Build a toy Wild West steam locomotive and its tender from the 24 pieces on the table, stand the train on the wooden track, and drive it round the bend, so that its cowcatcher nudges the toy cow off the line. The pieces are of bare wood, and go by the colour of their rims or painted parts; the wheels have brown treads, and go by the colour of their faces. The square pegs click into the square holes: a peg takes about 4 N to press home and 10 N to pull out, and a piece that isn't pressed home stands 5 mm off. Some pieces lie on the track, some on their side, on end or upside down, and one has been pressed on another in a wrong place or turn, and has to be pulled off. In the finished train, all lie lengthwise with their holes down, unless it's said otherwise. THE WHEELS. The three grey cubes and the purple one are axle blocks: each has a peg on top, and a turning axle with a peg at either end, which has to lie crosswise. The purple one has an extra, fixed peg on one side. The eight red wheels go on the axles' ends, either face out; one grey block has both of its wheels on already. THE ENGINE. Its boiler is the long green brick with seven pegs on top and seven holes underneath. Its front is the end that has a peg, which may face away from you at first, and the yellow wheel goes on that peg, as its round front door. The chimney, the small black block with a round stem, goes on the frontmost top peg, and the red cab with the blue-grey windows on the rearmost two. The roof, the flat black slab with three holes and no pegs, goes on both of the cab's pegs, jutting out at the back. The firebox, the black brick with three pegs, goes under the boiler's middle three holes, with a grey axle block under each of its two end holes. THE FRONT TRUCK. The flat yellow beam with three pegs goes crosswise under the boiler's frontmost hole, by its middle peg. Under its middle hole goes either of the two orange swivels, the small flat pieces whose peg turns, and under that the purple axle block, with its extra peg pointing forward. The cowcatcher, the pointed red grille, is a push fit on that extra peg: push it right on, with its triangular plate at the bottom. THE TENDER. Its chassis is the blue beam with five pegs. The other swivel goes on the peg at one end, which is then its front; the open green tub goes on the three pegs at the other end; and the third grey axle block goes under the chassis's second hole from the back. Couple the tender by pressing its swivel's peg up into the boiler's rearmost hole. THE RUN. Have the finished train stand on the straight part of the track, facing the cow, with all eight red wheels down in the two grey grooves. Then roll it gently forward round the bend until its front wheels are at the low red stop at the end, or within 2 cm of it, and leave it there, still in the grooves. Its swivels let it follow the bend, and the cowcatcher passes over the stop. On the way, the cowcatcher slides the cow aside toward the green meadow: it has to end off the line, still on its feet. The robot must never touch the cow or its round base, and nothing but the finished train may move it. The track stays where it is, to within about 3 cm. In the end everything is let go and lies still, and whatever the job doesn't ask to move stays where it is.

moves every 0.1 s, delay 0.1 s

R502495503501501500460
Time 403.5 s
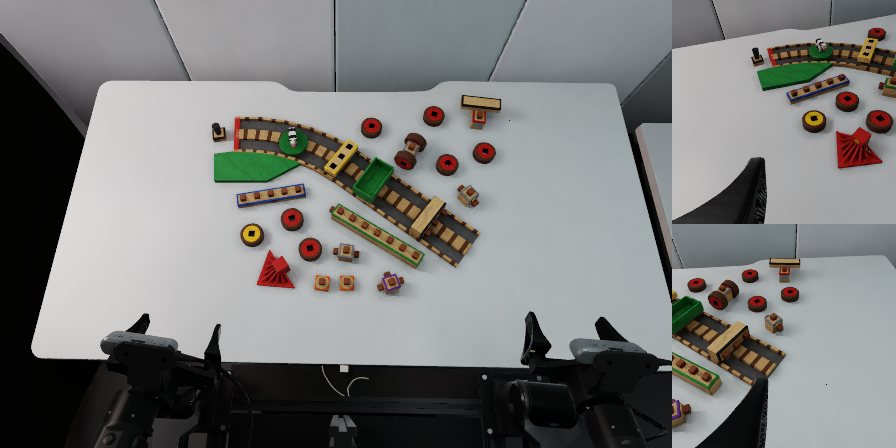C568 R586670277502545589599508494100 L447672277503553585599509490100

R505490506502502500460
R508481516500504501462
R512472525499505501481
R515462544497507500493
R517457559496507500500
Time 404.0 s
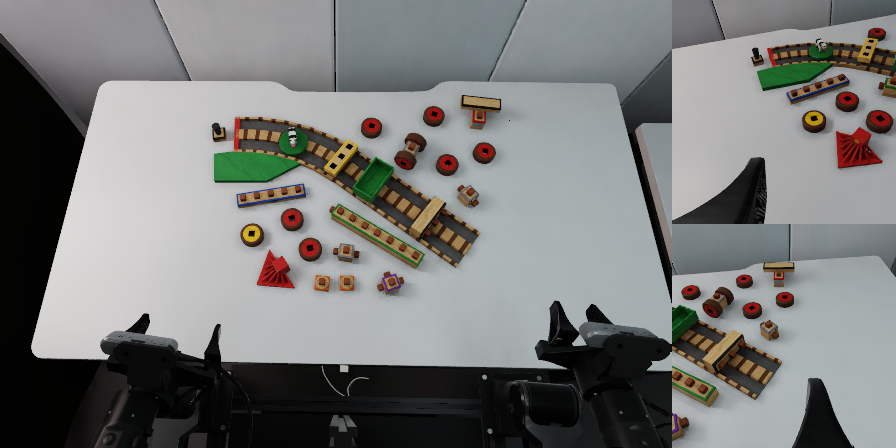C568 R589663283505547588599510490047 L447672277503553585599509490100

R517460573496507499500
R515466579497506499500
R511478583497505499500
R508486585497504498500
R505497586497503498500
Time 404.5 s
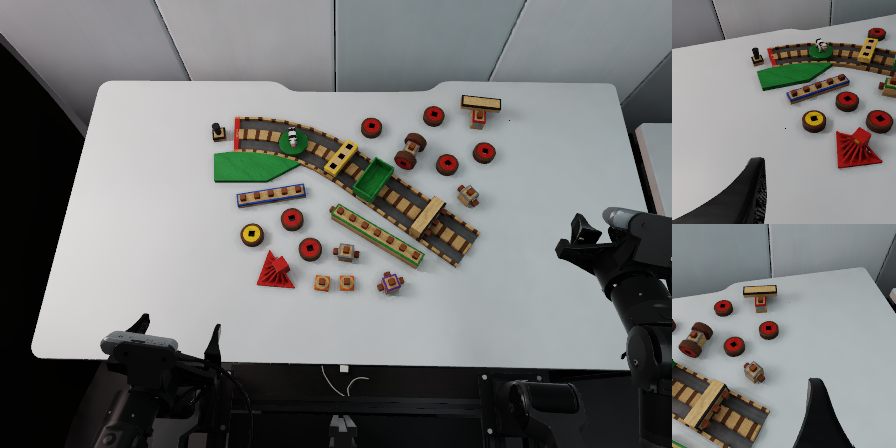C568 R595651315512555583598508481047 L447672277503553585599509490100

R503503586498502498500
R500513584498501499500
R498520583498500499500
R495528580498499499500
R493533577498498498500
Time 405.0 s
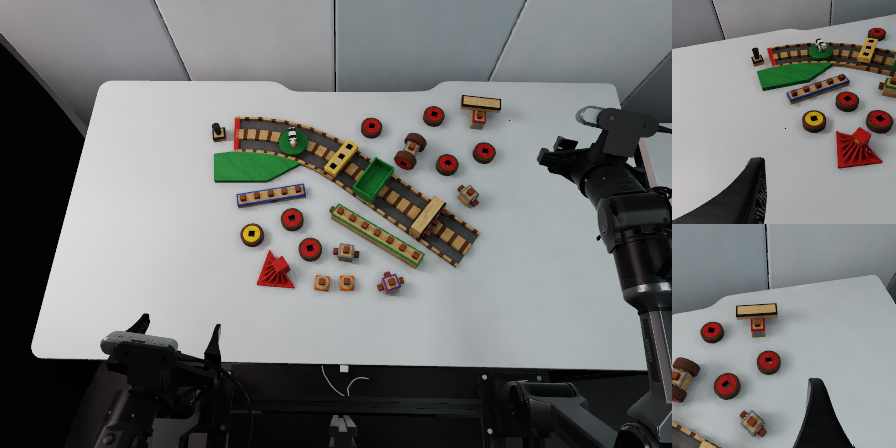C568 R596660350514561578597506478047 L447672277503553585599509490100

R491540572498498499500
R490545569498497499500
R489551564498497499500
R487555561498497499500
R486559555498496500500
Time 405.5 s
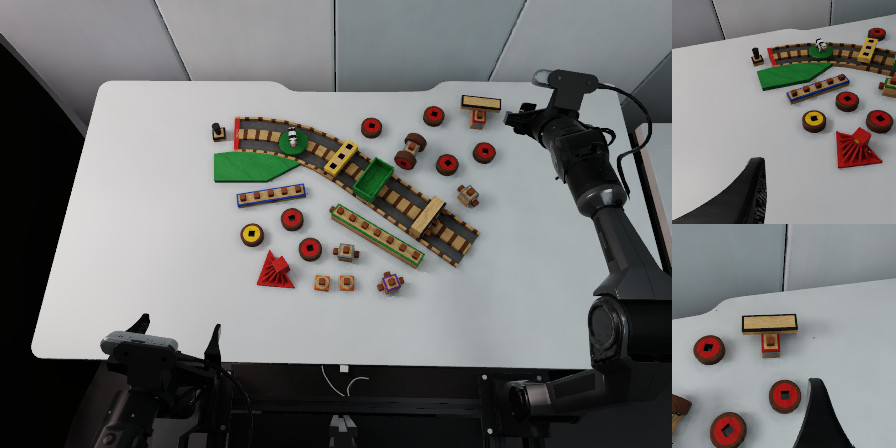C568 R594682378512566574598504481047 L447672277503553585599509490100

R485562551498496501500
R485566545498496501500
R485570541498496501500
R489569537498497500500
R494565535498498500500
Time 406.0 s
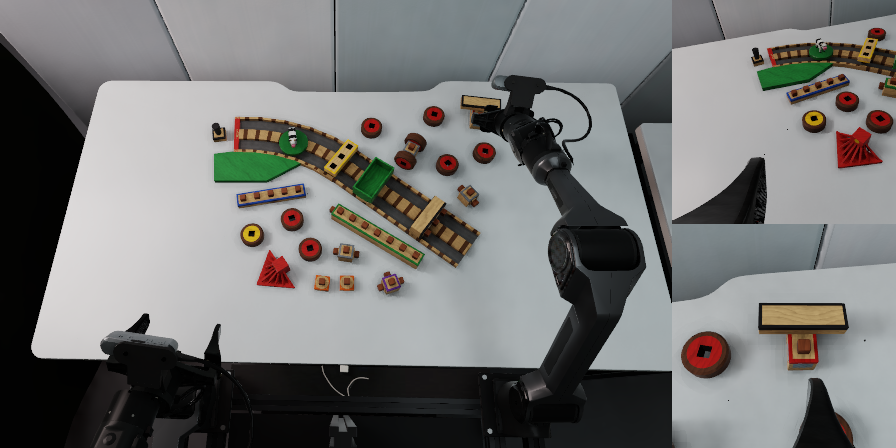C568 R589713396507571570599504485047 L447672277503553585599509490100

R498548530
R500533525
R501516518
R501507513
R501501508
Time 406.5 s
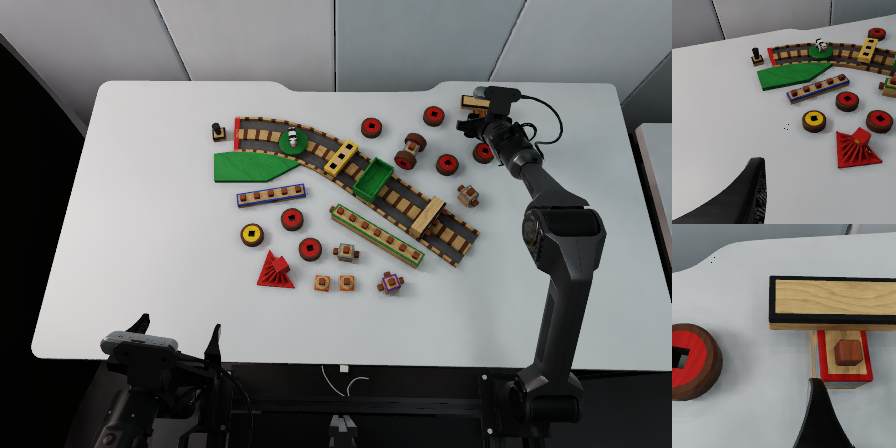C568 R589728404507572569599504486047 L447672277503553585599509490100

R501498505
R501497503
R501497503
R501497503
R501497503
R501498503
R502499502
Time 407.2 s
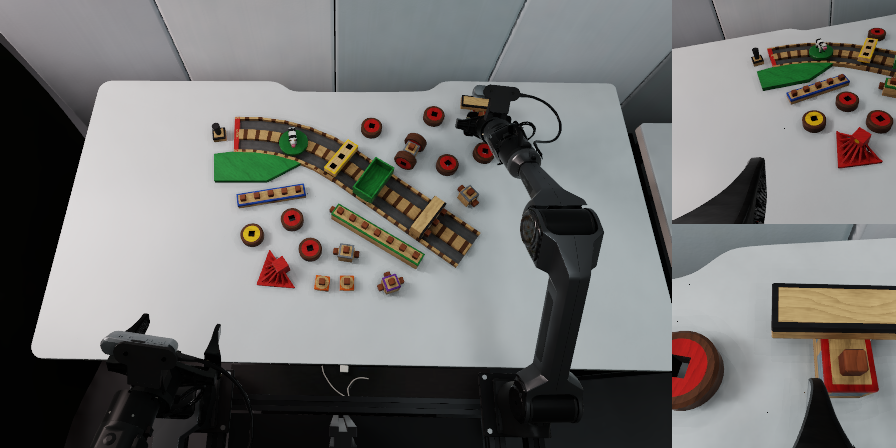C568 R588728405506571570599504487047 L447672277503553585599509490100

R501500501
R501501500
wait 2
R498506499499499500500
R496511499497499500500
R499514504
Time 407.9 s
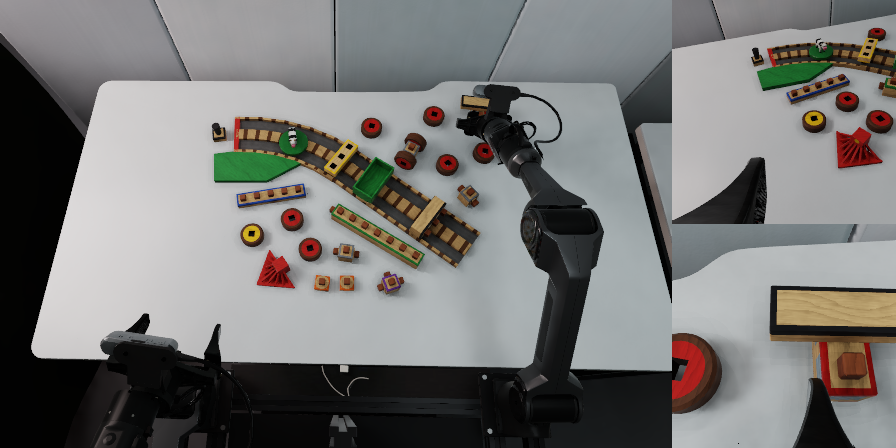C568 R589729406506571570599504487047 L447672277503553585599509490100

R502515509498501500500
R504514510
R504513510
R503510507
R502508505
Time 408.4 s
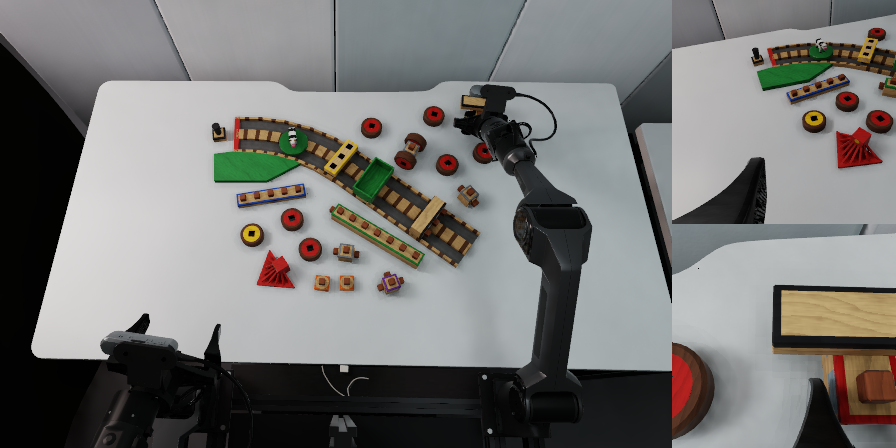C568 R589735410506572569599505487047 L447672277503553585599509490100

R502505502499500499500
R502504501
R502502499499500499469
R501501499500500499469
R501501499499500500483
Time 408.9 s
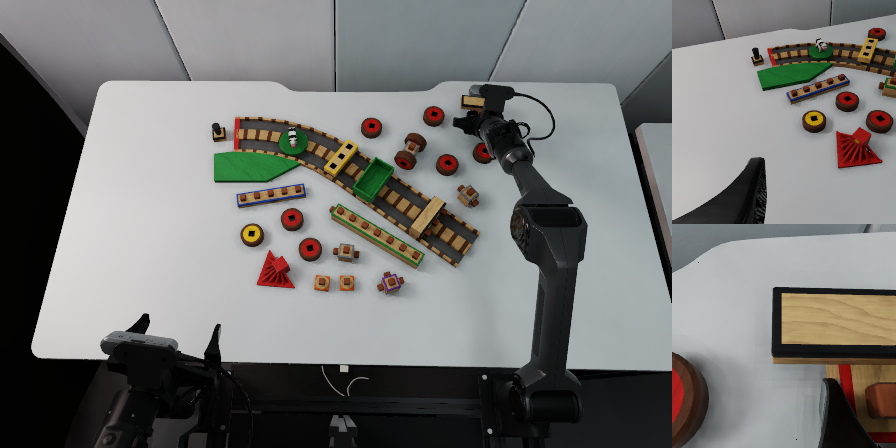C568 R589736411506572569599504487031 L447672277503553585599509490100

R501501499499500500486
R501501499499501500486
R501501499500501500486
hold
hold
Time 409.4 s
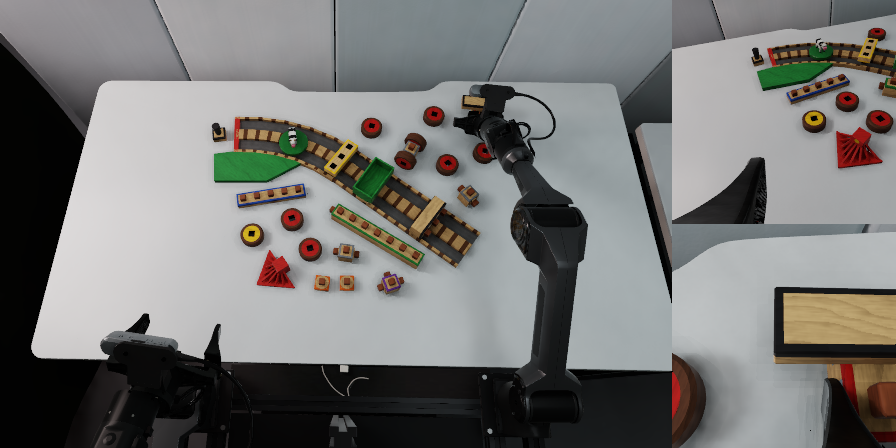C568 R590736411506572569599504487031 L447672277503553585599509490100

hold
hold
R500497499 L499498503502500500460
R501492499 L498496506504499499460
R495479499501495496490 L499495512507501498460
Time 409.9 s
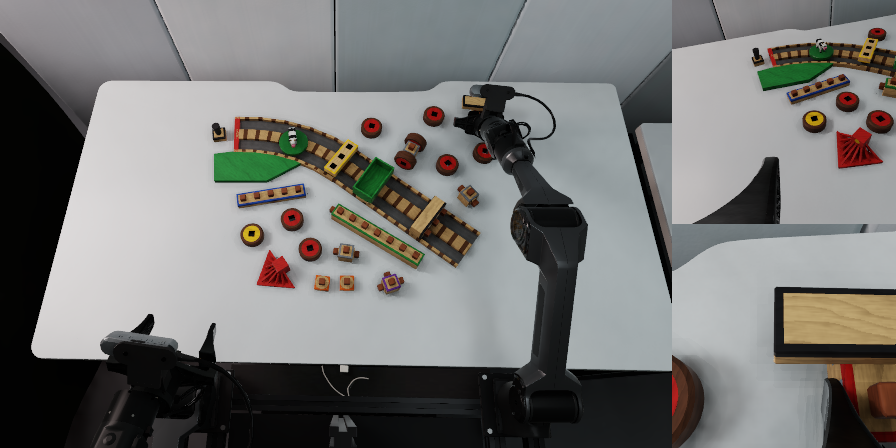C568 R590736411506572569599504486031 L447672278503552585599510491076

R489465500502491493490 L500495516509502497465
R469455497506478482490 L505495522510506496478
R450451493509466474490 L509494527511508496493
R434454486510457468490 L517494531510510495500
R428457482511453465490 L523496534507512496500
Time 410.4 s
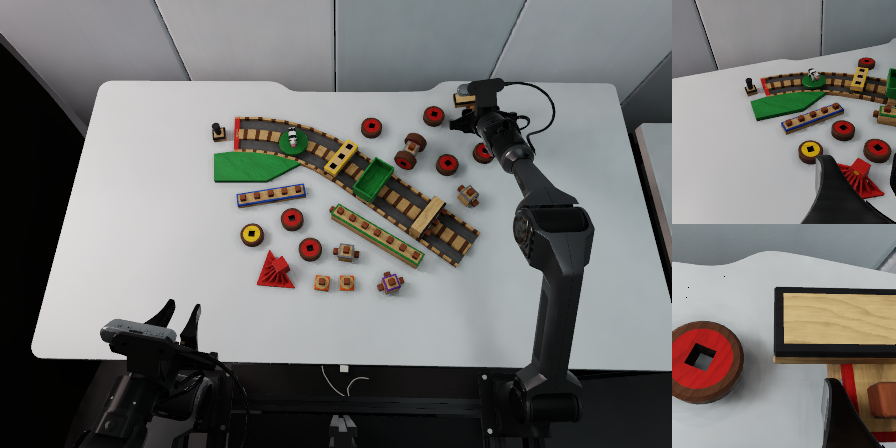C568 R579724408502569572596480517031 L449670286512540591598507484032

R429460476513453466490 L530499532504514496500
R431462471514454466490 L535502530503515497500
R432465465515454468490 L539506525501516497500
R432466460516454468490 L541508521500516497500
R433469453517453470490 L544511515499517498500
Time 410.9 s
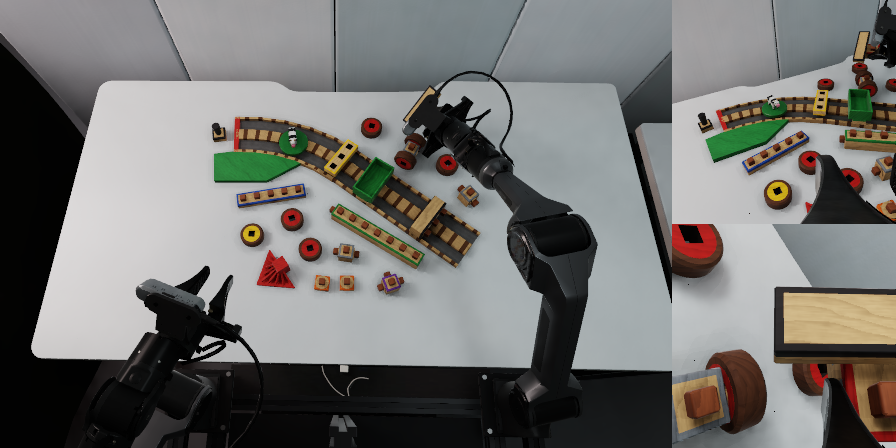C568 R552713396483564575547438563031 L462672296533537587593505463032

R435472448518453471490 L544514511498517498500
R437475441519452472490 L544518507496516499500
R440478437520452473490 L543520504494515500500
R444481431521452475490 L541523501493514500500
R447484426521452477490 L539525499492513501500
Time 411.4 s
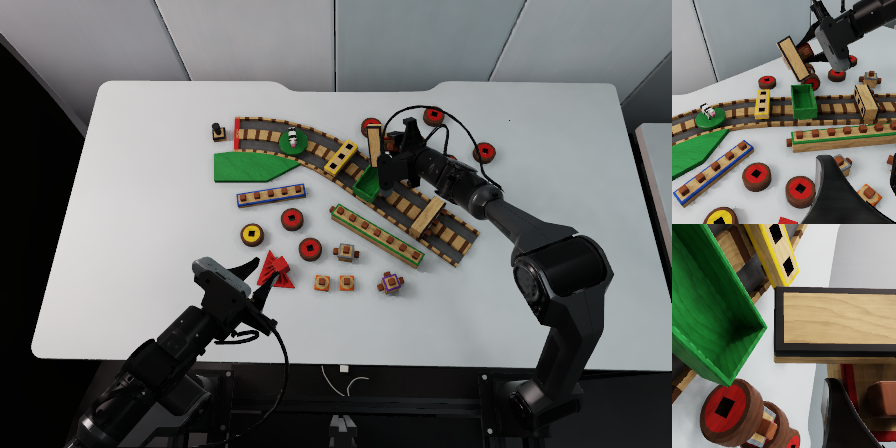C568 R529706376461561569480421558031 L478678298550542576583503444032

R453487421521452479490 L537528497491512502500
R458489418521452481490 L535529496491511502500
R465492415522453483490 L531529495491510502500
R470494413522453485490 L528527494492509501500
R478496415521456488490 L522525494494508501500
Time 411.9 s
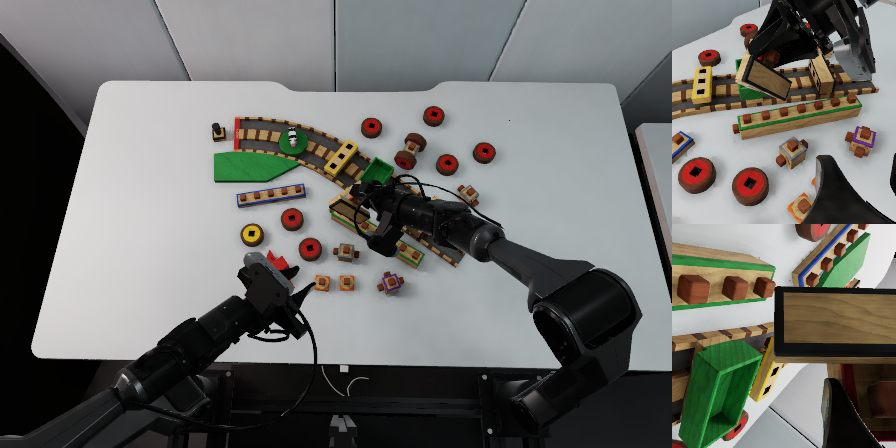C568 R510703340437561548430428498031 L492691296559554560572499430032

R484498418519458490490 L518523495495507501500
R490499435514467493490 L512520497496504501500
R494498451510476496490 L508518499497502501500
R496497471506486498490 L505514499
R497496482504492500490 L503509500
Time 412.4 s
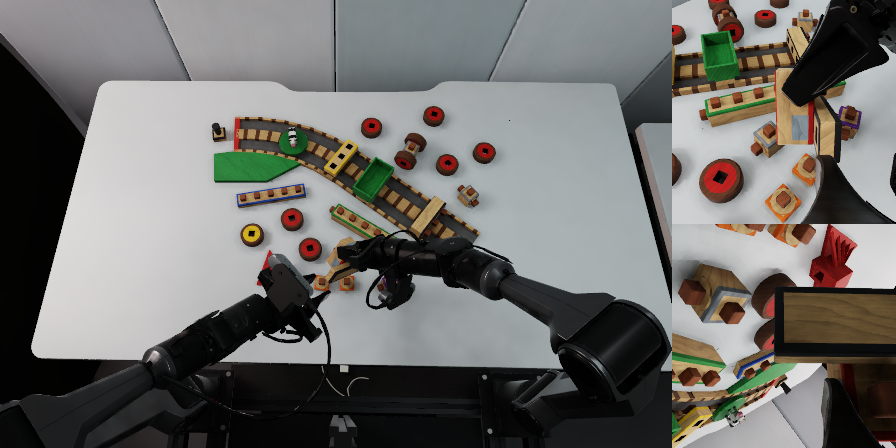C568 R506704316428563529432440458031 L496699295561559554568498426032

R497496491502495501490 L502505499
R497496494501497501490 L501504499
R497495497 L501503499
R497495498 L501503499
R497495498 L501503499
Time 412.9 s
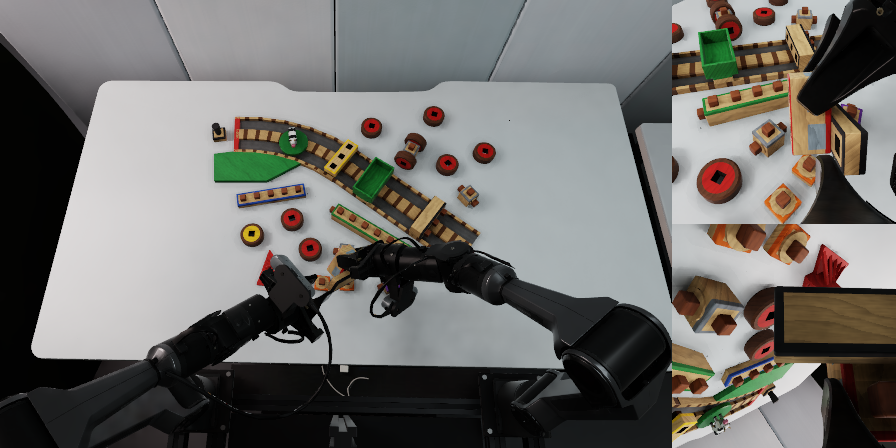C568 R506704313427563526433442453031 L497700295561558554568498426032

R497494498 L501503499
R497495499 L501502499
R498496499
R499498500
hold
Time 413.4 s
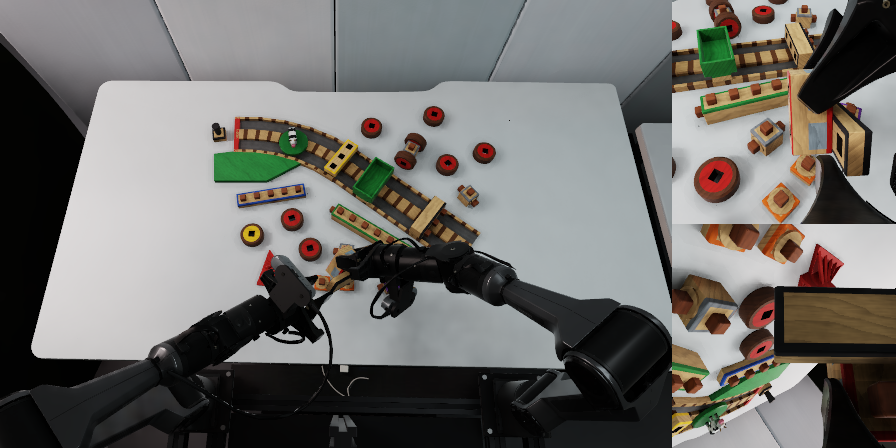C568 R505703313426562526434442452031 L497700295561559553568497426032

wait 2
L505501502500499499500
L510502504500498498500
L513505507
L514506511
L513506512
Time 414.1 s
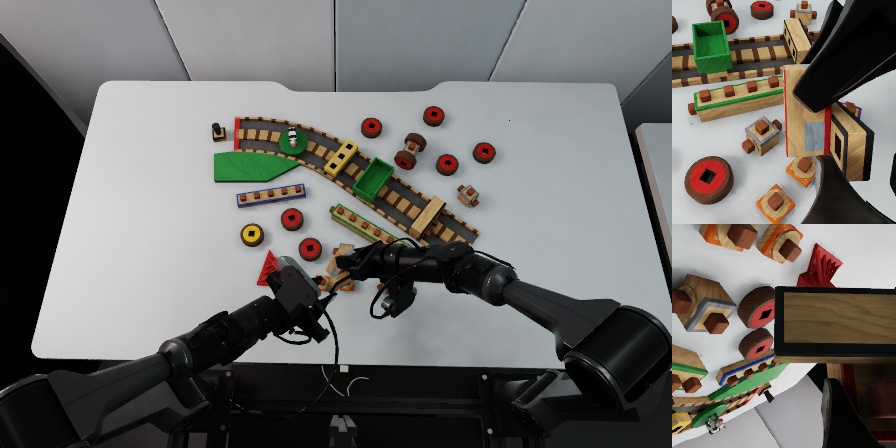C568 R505703313426562526434442452031 L499703295560559553569496427032

L513505512
L511502509501500499500
L510500508
L508498506
L506497505
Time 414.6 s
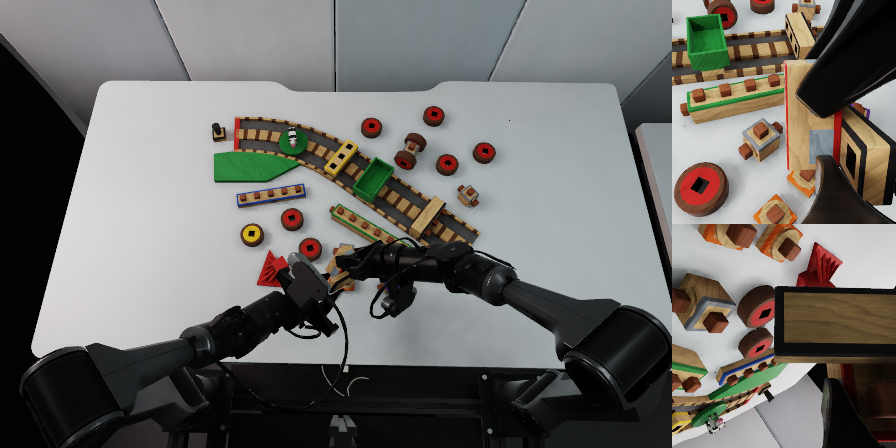C568 R505703313426562526434442452031 L503707298560560553569496428032

L505495504501500498469
L504495504501500498469
L504494504501500498484
L504494504501500498486
L504495503501500498486
